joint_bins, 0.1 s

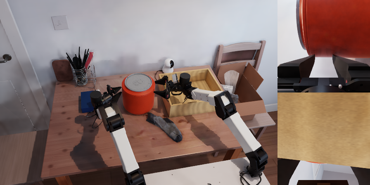R joints 22 156 125 27 -56 -3, 559 86 145, 19 98 -2, -98 19 2, 88. L joints 16 141 94 49 72 -92, 579 301 135, 57 -82 -1, -3 -1 -100, 40. Camera -455 370 1113, 71 -13 -69, -18 -98 0

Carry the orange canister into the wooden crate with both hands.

129 126 129 128 127 128 255 127 125 129 127 131 128 109
